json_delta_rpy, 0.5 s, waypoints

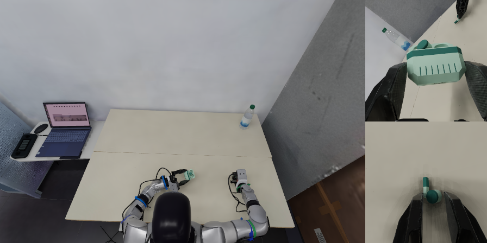R 327 -346 15, 75 7 -65, 9 -100 1, 19. L 305 -51 82, 35 -94 -1, -62 -22 -76, 54. Camera -78 -17 1008, 65 -1 -76, 1 -100 2

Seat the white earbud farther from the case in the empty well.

{"right": {"position": {"x": -9.2, "y": 27.4, "z": 48.7}, "rotation": {"roll": -13.4, "pitch": -5.6, "yaw": 17.4}, "grip": 0.14}, "left": {"position": {"x": -0.2, "y": -0.1, "z": 0.0}, "grip": 0.16}}
